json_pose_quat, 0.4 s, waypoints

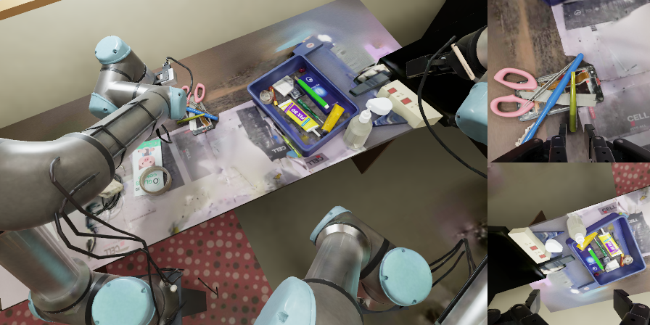R 375 -373 433, 48 -2 -88, 1 100 -2, 87. L 568 225 78, 2 -27 -96, -100 -7 0, 26. Camera -12 35 957, 39 -2 -92, -10 -100 -2
{"right": {"position": [0.375, -0.373, 0.433], "rotation": [0.249, 0.001, 0.969, -0.010], "gripper": 0.087}, "left": {"position": [0.568, 0.225, 0.078], "rotation": [0.094, 0.726, -0.675, 0.098], "gripper": 0.026}}

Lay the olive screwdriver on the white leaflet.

{"left": {"position": [0.570, 0.206, 0.019], "rotation": [0.094, 0.725, -0.675, 0.099]}}
